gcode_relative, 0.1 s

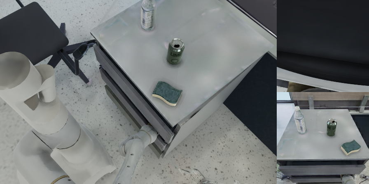R 418 -218 -354, 83 13 -54, 16 -99 0, 0. Camera 72 -465 947, 26 33 -91, 78 -63 0

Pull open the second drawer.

G91 G1 X-6.6 Y-0.2 Z-0.9 A-0.5 B1.3 C0.0 S0.0
